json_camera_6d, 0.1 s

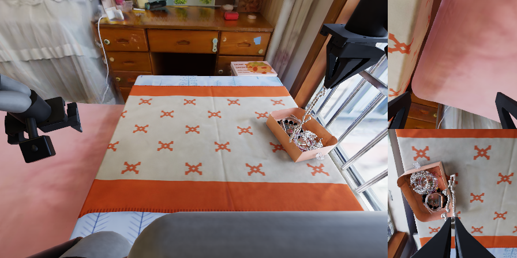R 263 -91 334, -2 68 73, -100 -2 0, 4. L -341 13 443, -11 50 86, -90 32 -30, 89. Base. Camera 438, 0 -69 -73
{"right": {"position": [0.263, -0.091, 0.334], "rotation": [-0.010, 0.730, -0.684, -1.000, -0.018, -0.004], "gripper": 0.004}, "left": {"position": [-0.341, 0.013, 0.443], "rotation": [0.423, 0.805, -0.416, -0.900, 0.320, -0.296], "gripper": 0.089}, "base": [0.000, 0.000, 0.000]}

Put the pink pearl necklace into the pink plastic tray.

{"right": {"position": [0.287, -0.106, 0.348], "rotation": [-0.014, 0.731, -0.682, -1.000, -0.010, 0.010], "gripper": 0.000}, "left": {"position": [-0.341, 0.013, 0.443], "rotation": [0.422, 0.806, -0.415, -0.900, 0.320, -0.294], "gripper": 0.089}, "base": [0.000, 0.000, 0.000]}
